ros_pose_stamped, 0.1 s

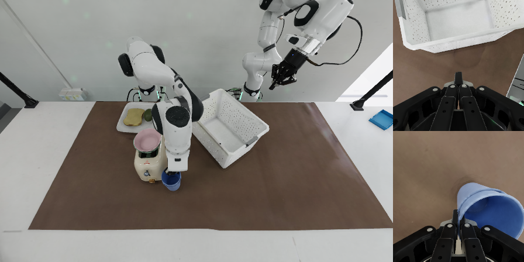R 723 -115 116, 8 -7 -99, 75 -65 11, 5. L 405 318 322, 17 -38 -91, -91 -40 0, 1. Camera 992 -38 790, -59 1 -81, 1 100 1
right_pose: {position: {x: 0.7233, y: -0.1147, z: 0.1163}, orientation: {x: 0.909, y: 0.414, z: 0.021, w: 0.049}}
right_gripper: {position: 0.0047}
left_pose: {position: {x: 0.4045, y: 0.3176, z: 0.3218}, orientation: {x: 0.818, y: -0.533, z: 0.181, w: 0.116}}
left_gripper: {position: 0.0006}

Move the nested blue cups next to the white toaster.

right_pose: {position: {x: 0.7116, y: -0.1285, z: 0.1138}, orientation: {x: 0.909, y: 0.414, z: 0.025, w: 0.047}}
right_gripper: {position: 0.0001}
left_pose: {position: {x: 0.4046, y: 0.3176, z: 0.3218}, orientation: {x: 0.818, y: -0.533, z: 0.181, w: 0.117}}
left_gripper: {position: 0.0001}
